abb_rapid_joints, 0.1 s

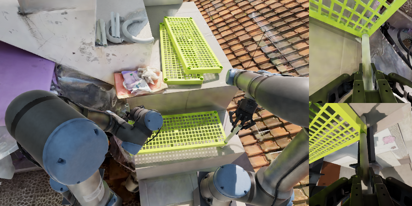R joints -101 -104 -115 -100 106 10, 261 -422 186, -67 39 -62, -49 -87 -2, 18. L joints -124 -100 -142 -12 134 111, 364 127 178, 55 47 -69, -65 76 0, 19. Camera -153 -29 1019, 57 2 -82, 3 -100 0
T_ROB_R: MoveAbsJ [-100.6,-104.3,-115.0,-100.2,105.5,9.9], vmax, fine, tool0;
T_ROB_R: g_MoveTo 18.5;
T_ROB_L: MoveAbsJ [-123.9,-100.4,-142.2,-12.1,133.7,110.6], vmax, fine, tool0;
T_ROB_L: g_MoveTo 18.6;

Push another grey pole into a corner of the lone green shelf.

T_ROB_R: MoveAbsJ [-100.5,-104.5,-115.4,-99.7,105.6,10.0], vmax, fine, tool0;
T_ROB_R: g_MoveTo 0.0;
T_ROB_L: g_MoveTo 0.2;
